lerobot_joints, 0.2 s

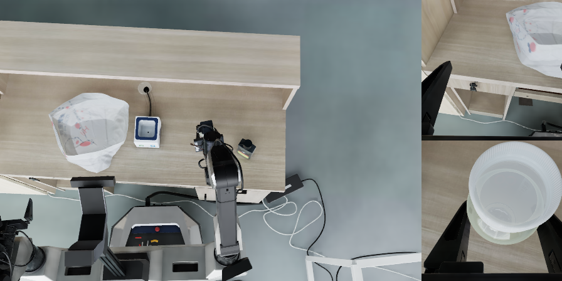R joints 8 109 -24 -64 -1 -4, 399 -278 136, 78 13 -62, 16 -99 0, 57. L joints -1 0 -1 2 4 -2, 137 347 267, 95 5 -30, 5 -100 1, 106. Camera -12 -284 1489, 27 -1 -96, -3 -100 0
{"right_j1.pos": 8.4, "right_j2.pos": 108.6, "right_j3.pos": -23.5, "right_j4.pos": -63.8, "right_j5.pos": -0.7, "right_j6.pos": -3.8, "right_grip.pos": 53, "left_j1.pos": -0.8, "left_j2.pos": 0.3, "left_j3.pos": -0.8, "left_j4.pos": 2.2, "left_j5.pos": 4.0, "left_j6.pos": -2.0, "left_grip.pos": 100}

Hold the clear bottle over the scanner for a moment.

{"right_j1.pos": 8.7, "right_j2.pos": 106.1, "right_j3.pos": -24.4, "right_j4.pos": -62.0, "right_j5.pos": -1.0, "right_j6.pos": -4.0, "right_grip.pos": 15, "left_j1.pos": -1.0, "left_j2.pos": 2.8, "left_j3.pos": -1.5, "left_j4.pos": 0.3, "left_j5.pos": 2.7, "left_j6.pos": -1.6, "left_grip.pos": 100}
